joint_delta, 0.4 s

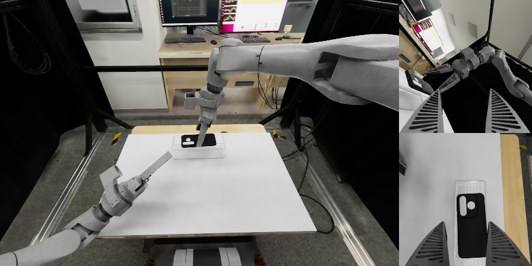R joints 36 -20 -97 -75 30 -49 60, 561 13 122, 0 22 -97, 100 1 0, 93. L joints 58 68 52 -98 -110 -23 -65, 398 125 191, 59 -75 29, -58 -14 80, 102. Base. Camera 49 27 641, 71 -2 -70, -3 -100 0

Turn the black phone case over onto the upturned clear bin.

R543372503332520455502501 L500500500500500500500502
